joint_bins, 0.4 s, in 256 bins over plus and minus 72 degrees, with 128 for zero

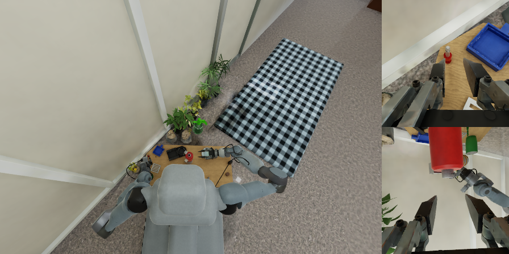R joints -17 24 -58 91 -127 -28 51, 330 -102 323, -3 96 -27, -100 -3 2, 42. L joints 99 -49 -18 -109 -52 9 -34, 333 357 141, 68 17 -71, 25 -97 0, 25. Camera -4 -20 1557, 42 -1 -91, 2 -100 2

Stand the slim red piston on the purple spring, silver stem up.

128 128 128 128 128 128 128 105 126 127 129 131 128 128 128 61
